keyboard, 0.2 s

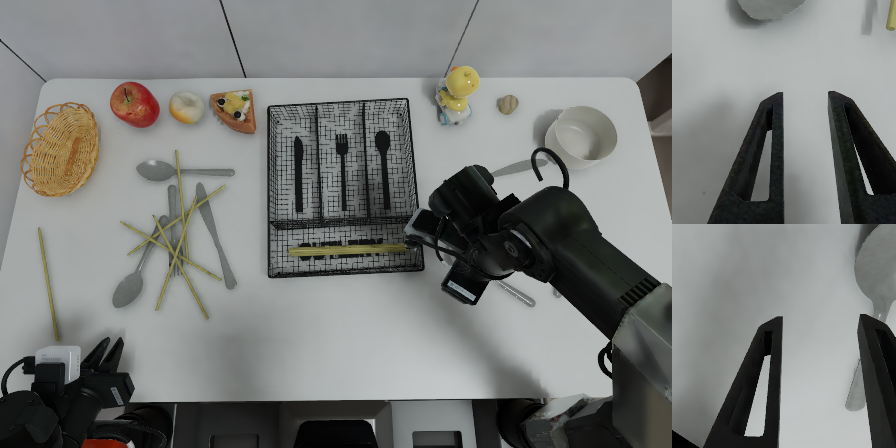R 196 611 103, 2 100 2, 54 -3 84, 26. L -334 639 -8, 0 66 76, 100 1 0, 15. Camera 699, 1 96 27, 100 -1 0

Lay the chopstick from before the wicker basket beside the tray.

R> d27 r3 s10 k1 e7 L> a7 r2 w9 k8 q1 x2
